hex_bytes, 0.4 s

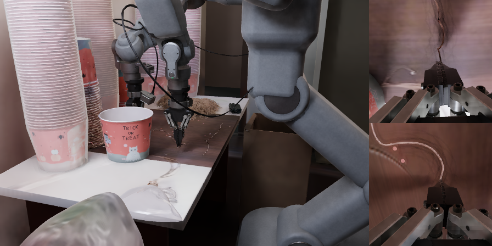R -178 406 1224, 0 100 0, -40 0 -92, 0. L -17 395 1034, 0 100 0, 96 0 -29, 0. Camera 428, 0 30 95, 100 0 0

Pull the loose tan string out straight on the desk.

83276379A800800800FFF800800800800800800FFF
